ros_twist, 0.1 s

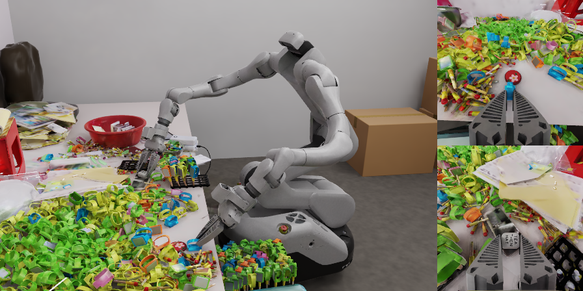R 679 -165 31, 48 34 -81, 58 -82 0, 50. L 604 480 31, 70 -13 -71, -19 -98 0, 16. Camera 972 1692 839, -32 -88 -34, -94 34 0

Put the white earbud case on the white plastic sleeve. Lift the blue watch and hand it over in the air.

right_twist: {linear: {x: -0.004, y: -0.001, z: 0.075}, angular: {x: 0.00, y: 0.00, z: 0.00}}
right_gripper: {position: 0.045}
left_twist: {linear: {x: -0.005, y: -0.002, z: 0.093}, angular: {x: 0.00, y: 0.00, z: 0.00}}
left_gripper: {position: 0.010}
